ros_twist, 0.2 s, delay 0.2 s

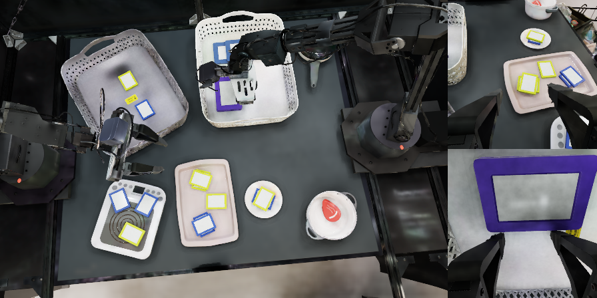R 166 -110 19, -1 -1 -100, 100 0 -1, 53. L -34 112 135, -16 -89 -42, -99 14 8, 54. Camera -232 -28 833, 28 -1 -96, -8 -100 -1

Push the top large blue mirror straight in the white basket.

right_twist: {linear: {x: 0.053, y: -0.036, z: 0.137}, angular: {x: -0.02, y: 0.03, z: -0.01}}
right_gripper: {position: 0.030}
left_twist: {linear: {x: 0.000, y: 0.000, z: 0.000}, angular: {x: 0.00, y: 0.00, z: 0.00}}
left_gripper: {position: 0.054}
